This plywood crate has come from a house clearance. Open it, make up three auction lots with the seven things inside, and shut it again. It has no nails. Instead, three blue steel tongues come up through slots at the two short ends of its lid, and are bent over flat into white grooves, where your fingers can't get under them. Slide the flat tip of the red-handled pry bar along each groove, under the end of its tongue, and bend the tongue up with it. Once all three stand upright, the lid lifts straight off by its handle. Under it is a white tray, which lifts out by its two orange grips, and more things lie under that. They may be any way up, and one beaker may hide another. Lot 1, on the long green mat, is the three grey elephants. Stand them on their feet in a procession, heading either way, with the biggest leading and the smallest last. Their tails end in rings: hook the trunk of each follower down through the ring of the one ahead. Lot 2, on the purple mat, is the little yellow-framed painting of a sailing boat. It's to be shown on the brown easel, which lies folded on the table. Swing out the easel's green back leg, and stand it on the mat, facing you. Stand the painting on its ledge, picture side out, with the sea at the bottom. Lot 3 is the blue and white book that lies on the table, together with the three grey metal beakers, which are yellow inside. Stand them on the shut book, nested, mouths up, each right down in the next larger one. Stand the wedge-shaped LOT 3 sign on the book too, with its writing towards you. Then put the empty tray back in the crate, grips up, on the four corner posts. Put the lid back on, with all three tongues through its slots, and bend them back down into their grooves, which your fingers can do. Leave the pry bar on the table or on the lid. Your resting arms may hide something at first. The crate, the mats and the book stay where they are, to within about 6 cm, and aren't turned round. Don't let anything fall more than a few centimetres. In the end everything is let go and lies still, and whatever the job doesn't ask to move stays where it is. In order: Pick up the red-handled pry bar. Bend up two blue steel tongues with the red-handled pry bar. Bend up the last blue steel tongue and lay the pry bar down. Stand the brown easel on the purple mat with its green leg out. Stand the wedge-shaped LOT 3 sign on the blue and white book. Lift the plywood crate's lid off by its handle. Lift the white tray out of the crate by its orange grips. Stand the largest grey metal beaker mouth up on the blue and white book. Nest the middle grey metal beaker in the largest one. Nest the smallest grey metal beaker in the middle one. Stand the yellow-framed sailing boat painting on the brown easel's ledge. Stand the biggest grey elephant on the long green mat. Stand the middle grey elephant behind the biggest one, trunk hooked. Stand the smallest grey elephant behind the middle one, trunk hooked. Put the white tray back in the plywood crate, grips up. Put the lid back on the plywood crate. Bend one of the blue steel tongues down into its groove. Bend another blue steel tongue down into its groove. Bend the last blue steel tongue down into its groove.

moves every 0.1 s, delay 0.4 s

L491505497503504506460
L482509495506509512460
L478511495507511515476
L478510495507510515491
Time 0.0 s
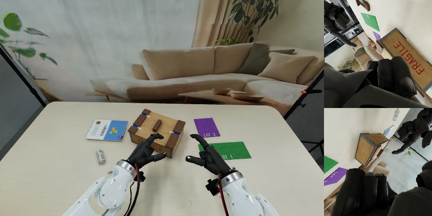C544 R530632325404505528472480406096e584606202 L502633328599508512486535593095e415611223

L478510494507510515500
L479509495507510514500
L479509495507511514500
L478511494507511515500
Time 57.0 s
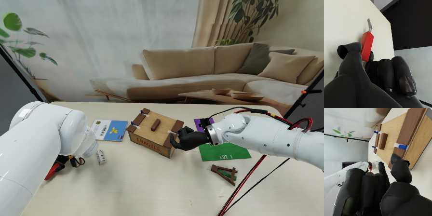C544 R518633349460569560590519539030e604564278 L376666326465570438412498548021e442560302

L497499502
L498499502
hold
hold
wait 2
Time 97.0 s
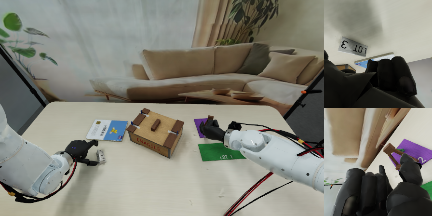C544 R565644374527554580594502467055e612576262 L415664340539591513467500594088e410545294

L502505501
L502505501
L503506501
L503507501
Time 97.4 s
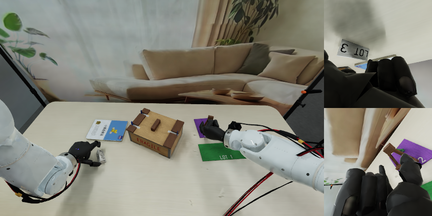C544 R565644374527554580594502467055e612576262 L416667341539591513467500594088e410549295

L502505501
L501502501
hold
hold
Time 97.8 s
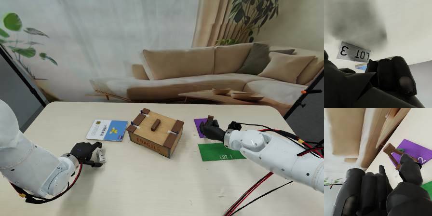C544 R565644374527554580594502467055e612576262 L417670341539591513467500594088e411551295

hold
L501500501500500500462
L501500501500500500462
L500500500500500500488
L500500499500500500489
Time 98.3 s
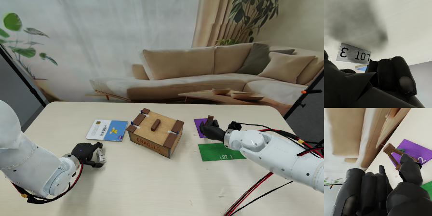C544 R565644374527554580594502467055e612576262 L417670341539591513467500594088e411552295

L500500499500500500489
L500500500500500500489
L500492500
L500484499
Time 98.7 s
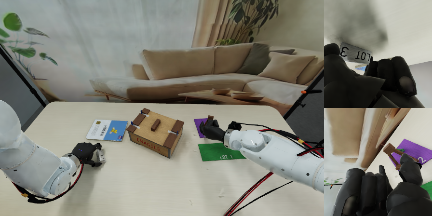C544 R565644374527554580594502467055e612576262 L417670341539591514467500594067e411550295

L499473500
L499467500
L500479500
L500493499
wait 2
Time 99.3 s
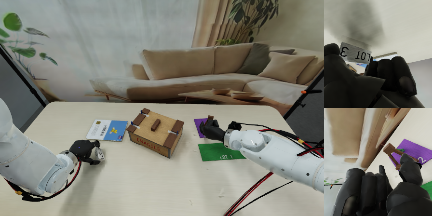C544 R565644374527554580594502467055e612576262 L417661341539591514467500594067e411544295

hold
hold
L497500508501491500490
L494499516502483499490
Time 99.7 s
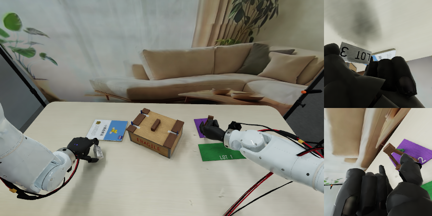C544 R565644374527554580594502467055e612576262 L417659341538591514467500594067e410541294

L497499520503482498490
L496499520503482498490
L495498521503481498490
L495498522503481498490
L496498522503482498490
L495498522503481498490
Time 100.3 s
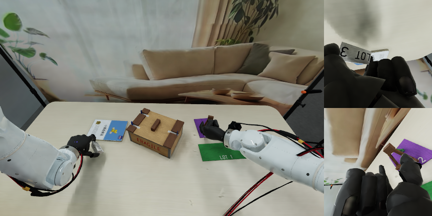C544 R565644374527554580594502467055e612576262 L414659348534590526443498582067e409542294

L495498522503481498490
L496498523504482498490
L496498523504482498490
L495498523503481498490
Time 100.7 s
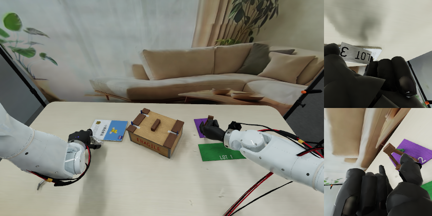C544 R565644374527554580594502467055e612576262 L410658356527589538422497562067e410545294

L495497523504481499490
L495497523504481499490
L494502523503481498490
L493503524504481498490
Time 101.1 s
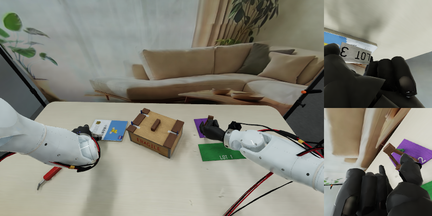C544 R565644374527554580594502467055e612576262 L408658364517587547407497538067e413550296

L496510515503488499490
L498513508502496500490
L498515501
L499511502500498500490
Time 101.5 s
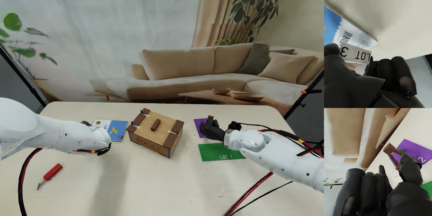C544 R565644374527554580594502467055e612576262 L405659372504584554401498510067e418558297

L500509502
L500507502
L500507501
L500507501
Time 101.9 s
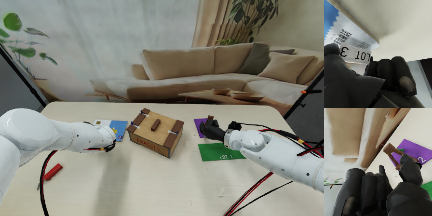C544 R565644374527554580594502467055e612576262 L404664374502584555400498506067e423565297

L500507501
L500505501
L500502501
L501502499
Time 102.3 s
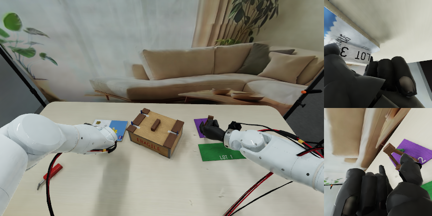C544 R565644374527554580594502467055e612576262 L405667374501584555400498505067e425568297

L501502499
L501502499
L501502499
L501502499
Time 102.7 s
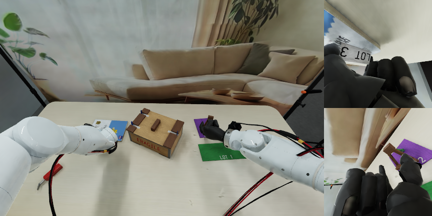C544 R565644374527554580594502467055e612576262 L404668375501583555400498505067e426569297

L501502499
L501501499
L501501499
L501502499
L501501499
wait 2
R500500500500500500484 L501501499500500500524
R500500500500500500484 L501501499500500500524
R500500500500500500495 L501501500500500500513
L499497502
L498497502
L498498502
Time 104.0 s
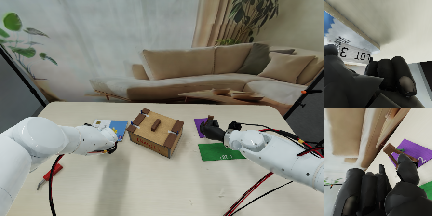C544 R565644374527554580594502467041e612576262 L405669374501584554400498505083e426570297

hold
R485495499496500501500 L499491495
R471491498492501502500 L500483489
R463485499493500504500 L501482488
